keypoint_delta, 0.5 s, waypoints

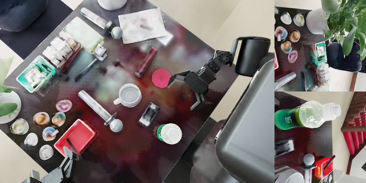R 145 713 101, -63 47 -61, -71 -3 71, 107. L -266 624 -82, -47 57 67, 80 -3 59, 107. Camera 870, 0 98 19, 100 0 0

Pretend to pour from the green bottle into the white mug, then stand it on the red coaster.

R520490464528484487507492464
